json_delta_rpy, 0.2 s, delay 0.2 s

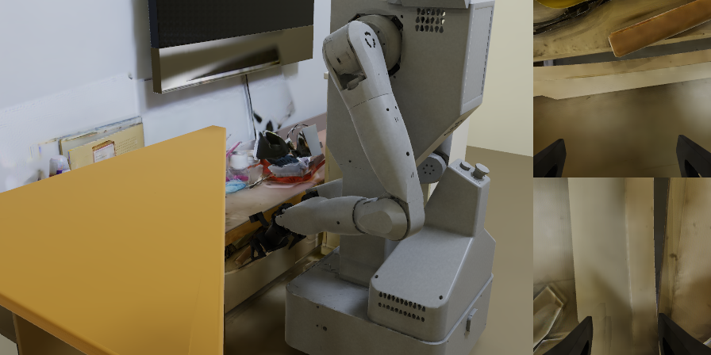R 416 -128 90, 45 13 -88, 89 2 46, 44. L 339 132 180, 57 -8 -82, -15 -99 0, 73. Camera -694 1530 1081, 55 -76 -34, -81 -59 0

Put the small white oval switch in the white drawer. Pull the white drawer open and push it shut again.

{"right": {"position": {"x": -12.6, "y": -2.3, "z": 22.4}, "rotation": {"roll": 0.1, "pitch": -0.1, "yaw": 0.2}, "grip": 0.53}, "left": {"grip": 0.83}}
